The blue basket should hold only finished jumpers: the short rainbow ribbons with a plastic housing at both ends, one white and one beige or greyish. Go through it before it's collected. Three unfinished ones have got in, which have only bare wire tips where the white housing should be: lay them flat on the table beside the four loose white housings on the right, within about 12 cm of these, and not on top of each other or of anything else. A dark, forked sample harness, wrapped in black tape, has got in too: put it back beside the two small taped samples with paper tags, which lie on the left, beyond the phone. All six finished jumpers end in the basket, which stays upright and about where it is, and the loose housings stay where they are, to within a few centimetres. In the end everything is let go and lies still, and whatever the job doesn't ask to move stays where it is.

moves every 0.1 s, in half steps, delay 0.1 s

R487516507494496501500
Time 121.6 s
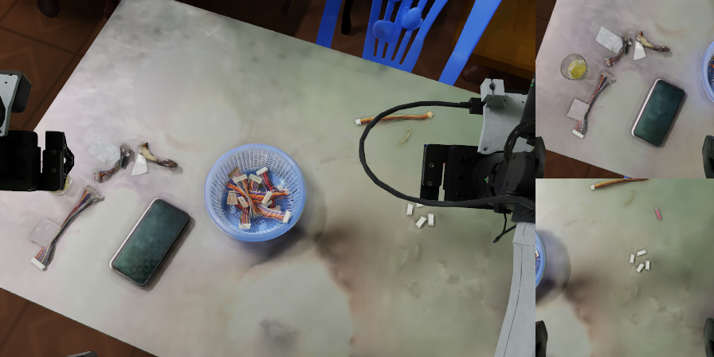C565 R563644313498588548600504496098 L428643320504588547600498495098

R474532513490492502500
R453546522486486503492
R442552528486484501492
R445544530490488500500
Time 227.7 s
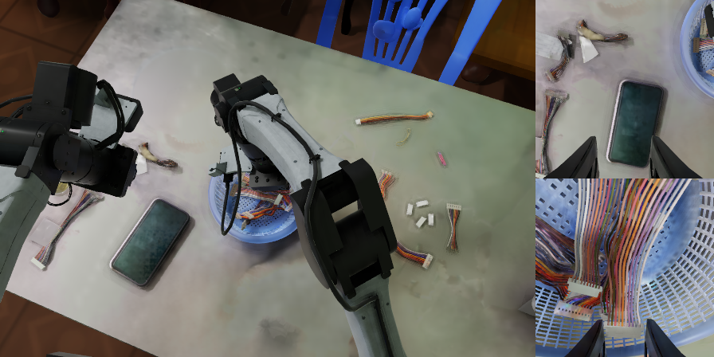C565 R511711339529596495506504600031 L449669328511593535595500469034

R505522493495500495500
R502506498
hold
hold
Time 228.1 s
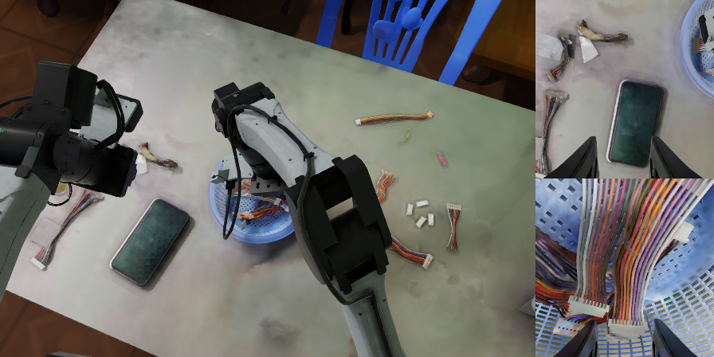C565 R512715338531595492506507600036 L449669328511593535595500469034

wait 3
R494464509505500505500
R489428518512502510500
R502404510511506522500
R516388499509510533500
R533390481510518541500
R549406468511526545500
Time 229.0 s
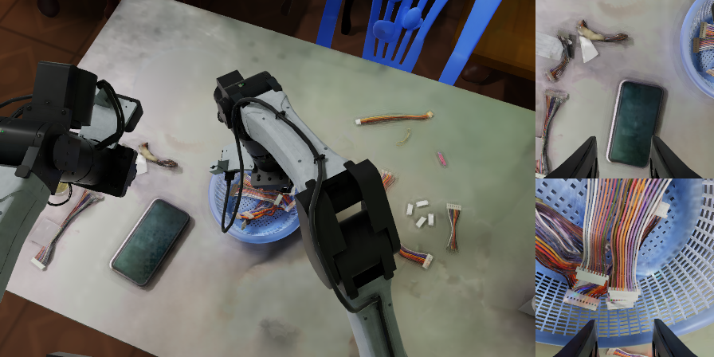C565 R512706338524597493510505599036 L449669328511593535595500469034

R550432457509530543500
R544450454507530544500
R540456455507532544500
R540454455509532545500
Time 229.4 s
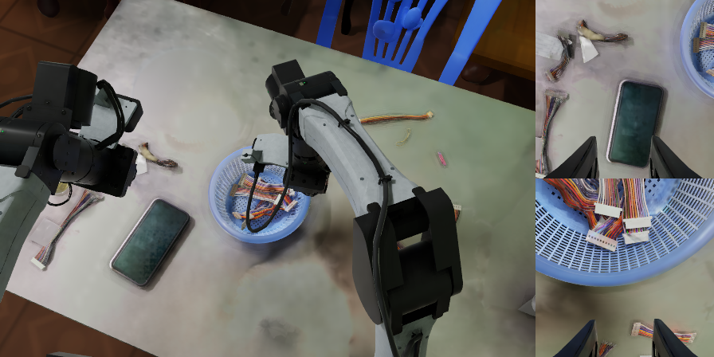C565 R522698332506600495525504597036 L449669328511593535595500469034

R538448458513534544500
R538446458515534544500
R539444459519534543500
R541444461521534541500
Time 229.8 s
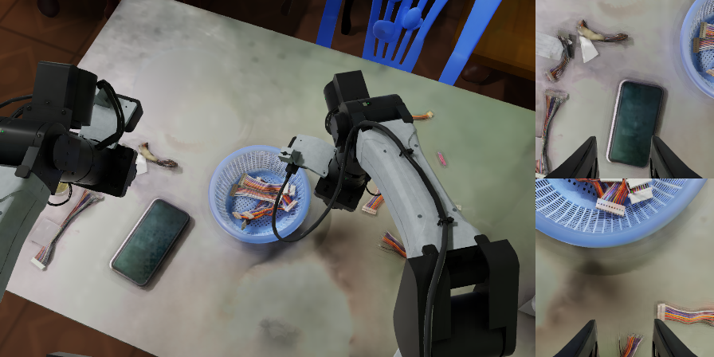C565 R531693325487599501542505591036 L449669328511593535595500469034

R541444461522534540500
R540444463524534540500
R538444466526532538500
R532448469525528534500
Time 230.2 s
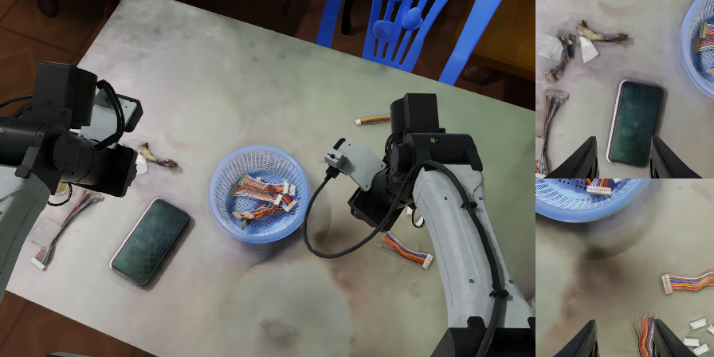C565 R540687318473595515559504580036 L449669328511593535595500469034

R521456475522522528500
R514462481521518524500
R511466483519514523500
R511468485518512519500
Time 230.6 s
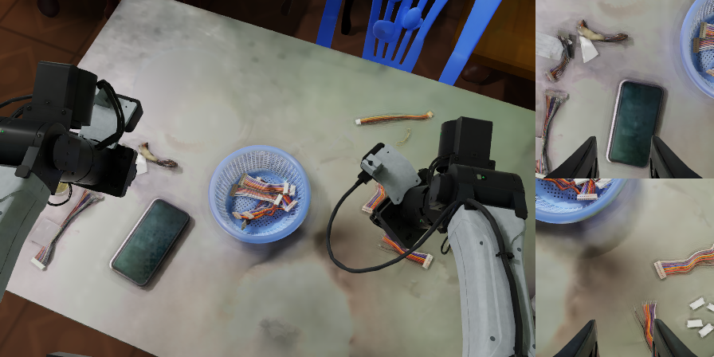C565 R546683315466590528570504571036 L449669328511593535595500469034

R508470488518510517500
R504472491515506513500
R502474491515504511500
R502476491515504511500
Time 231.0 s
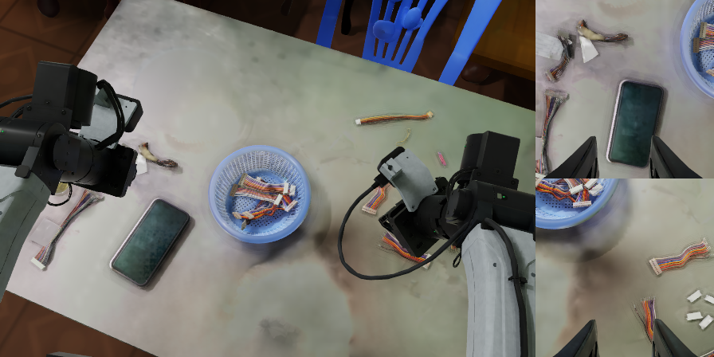C565 R548681313463586534574505567036 L449669328511593535595500469034

R504476489515506511500
R504474491516504509500
R501476494514502507500
R495480497511500506500
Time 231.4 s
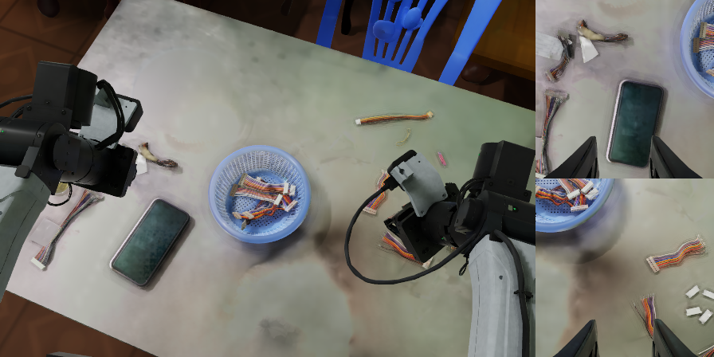C565 R550680312462584538577506563036 L449669328511593535595500469034

R494482499511498506500
R496484499509498504500
R496484499509498504500
R496484499509498504500
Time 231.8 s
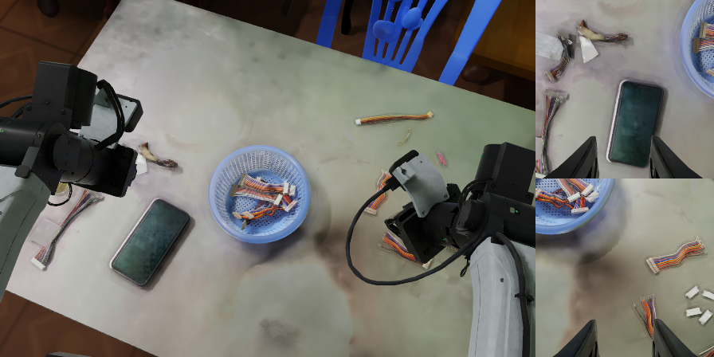C565 R550679312462584539577506563036 L449669328511593535595500469034

R496486499509498502500
R496490499507498503500
R498496500
hold
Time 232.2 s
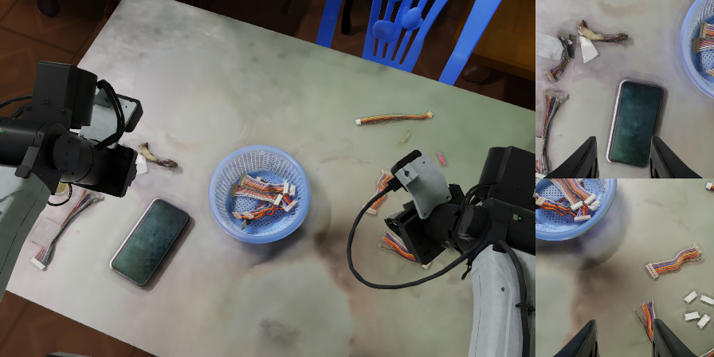C565 R550677312460581542577505564036 L449669328511593535595500469034

hold
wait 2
L516516499494504501500
L535532499488506502500
L555548497483508506500
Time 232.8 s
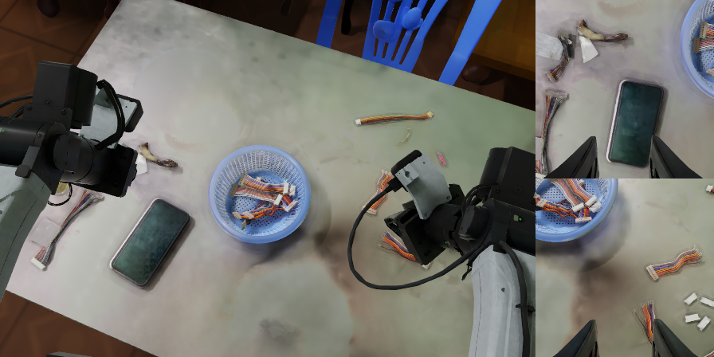C565 R549677312459581543577505564036 L450670328511593534595500468034

L570554492483510506500
L564546491485506507500
L566542493487504507495
L571542496487504507495
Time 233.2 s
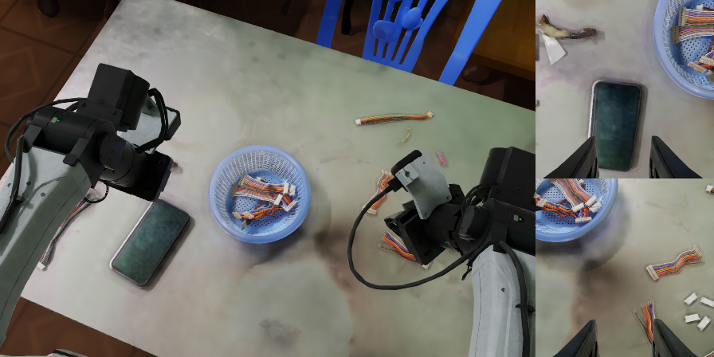C565 R549677312459581543577505564036 L461677327512596525592499462033

L576538501491506506500
L576536503491506506500
L576532503493506506500
L578534503491506506500
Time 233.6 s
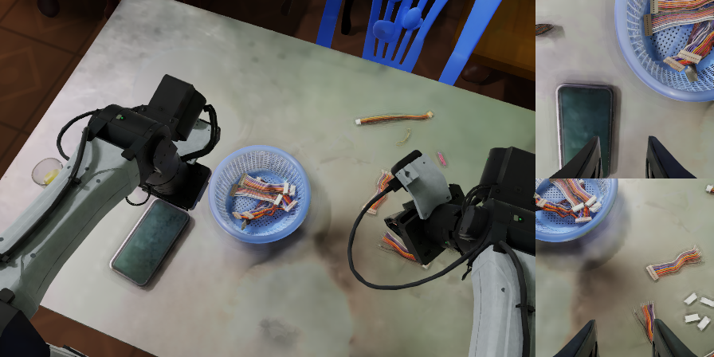C565 R549677312459581543577505564036 L473685325509598516590499456030

L556520503495502503500
L556522503495502503494
L562526502495504503494
L571534498493506506500
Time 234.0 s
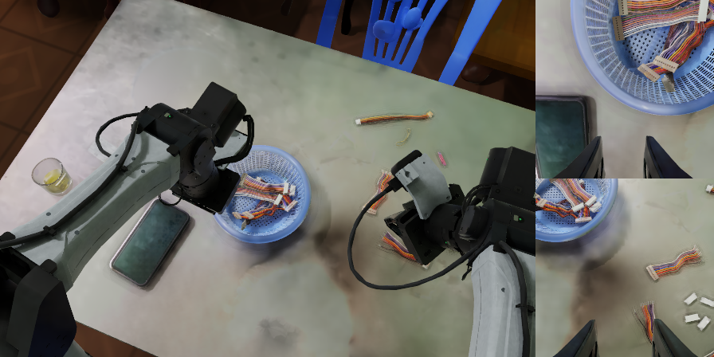C565 R549677312459581543577505564036 L482691325506599510588499453026

L551526498495504503500
L536524495496502503500
L528524496498502502500
L529530492
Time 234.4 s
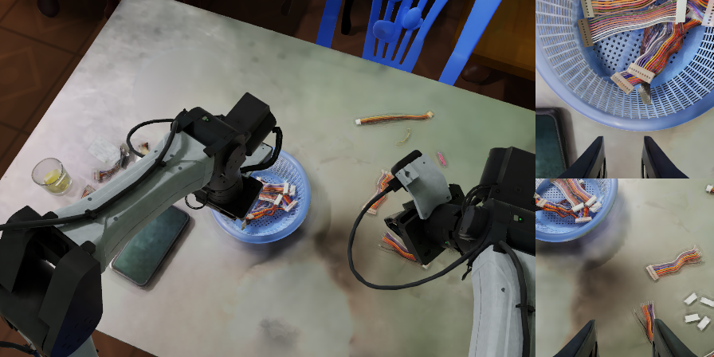C565 R549677312459581543577505564036 L489697323504600505587499451025

L524532489496502503500
L514522489495500505500
L505526487495500505500
L505526487
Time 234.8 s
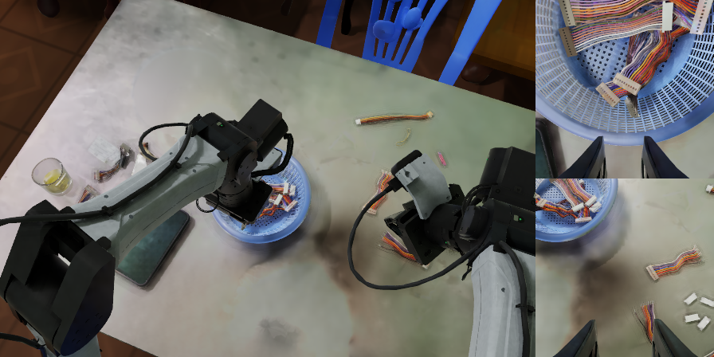C565 R549677312459581543577505564036 L492700323504600505586499450025

L505526485
L502530481
L500530482496502503500
L501526484
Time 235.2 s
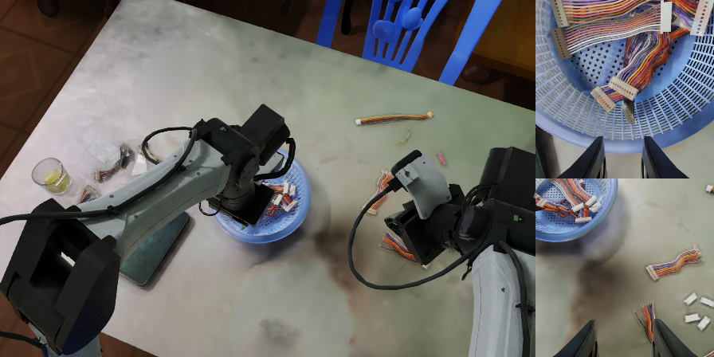C565 R549677312459581543577505564036 L493702323504600505586499450025

L499522484
L501520485498502502500
L501518485
L499514484
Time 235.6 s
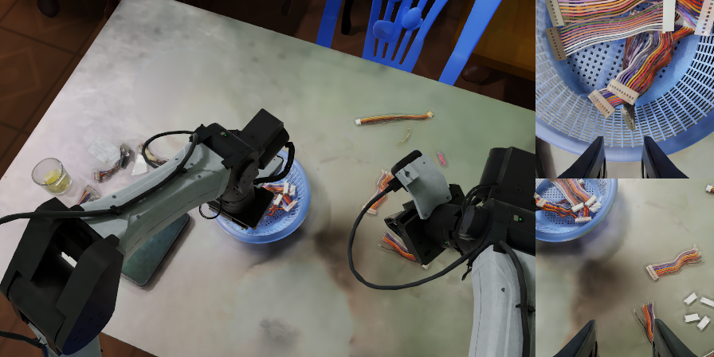C565 R549677312460581543577505564036 L493705322504600505586499450025

L501510485
L502508487
L502508489
L502508489
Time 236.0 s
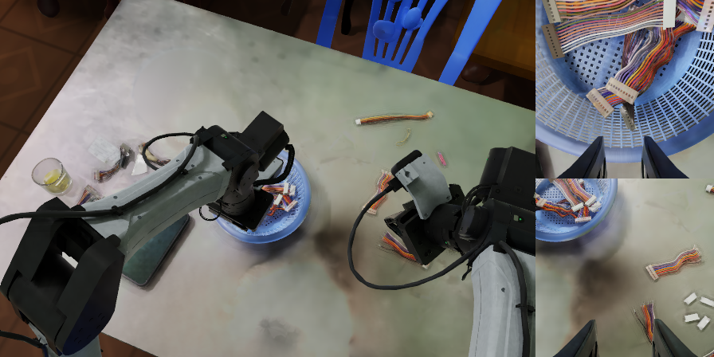C565 R549677312460581543577505564036 L493705322504600505586499449025

L500506492
L499504494
hold
hold
